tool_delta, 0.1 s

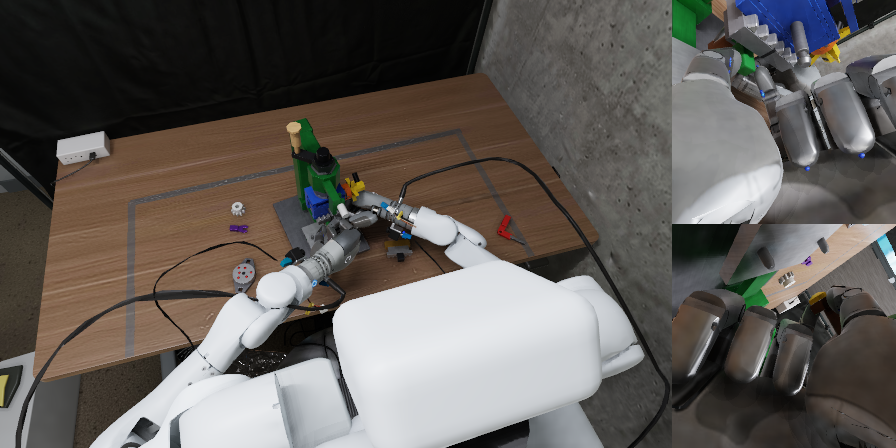R -24 894 584, -81 50 -32, 36 -1 -93, 10, tips -57 -154 228, -56 -173 230, -30 -144 134, -9 -147 131, 10 -154 122. L -16 850 539, -28 24 93, 94 -12 31, 15, tips -58 155 221, -57 180 223, -30 153 127, -9 155 124, 10 161 115. Camera 993, 0 84 54, 100 0 0

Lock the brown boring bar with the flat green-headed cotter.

R500500500500500500490t500500500i500501500 L496502493500500500497t500500500i500500500r500500500
